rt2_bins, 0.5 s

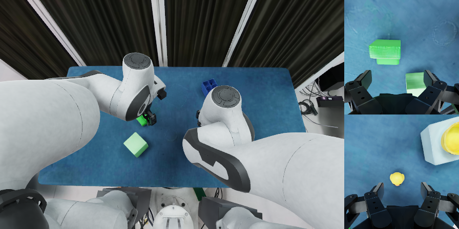R 339 -74 99, 0 0 -100, -87 -50 -1, 62. L 373 185 114, -10 10 -99, -66 -75 0, 85. Camera 121 26 826, 36 5 -93, 12 -99 -1

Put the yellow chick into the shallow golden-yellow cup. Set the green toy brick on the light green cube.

0 129 129 115 127 127 128 69 136 127 119 128 129 128 0
